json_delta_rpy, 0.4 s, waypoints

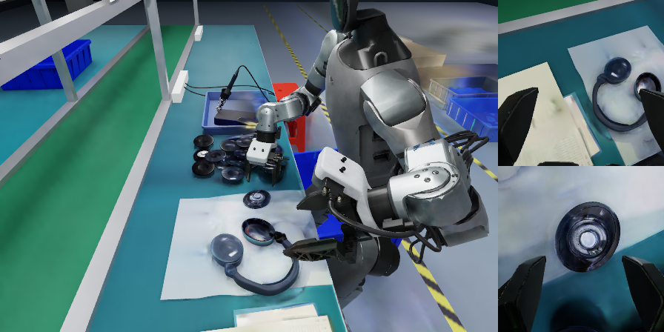R 184 -53 57, 10 32 -94, 95 -32 -1, 60. L 153 284 242, 76 -29 -58, -34 -94 2, 82. Camera 227 576 555, -2 -81 -58, -100 1 1

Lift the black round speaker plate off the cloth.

{"right": {"position": {"x": 2.7, "y": 9.5, "z": -25.6}, "rotation": {"roll": 0.1, "pitch": -1.1, "yaw": 0.9}, "grip": 0.72}, "left": {"position": {"x": 1.5, "y": -11.8, "z": -4.3}, "rotation": {"roll": -3.5, "pitch": 0.2, "yaw": -2.5}}}
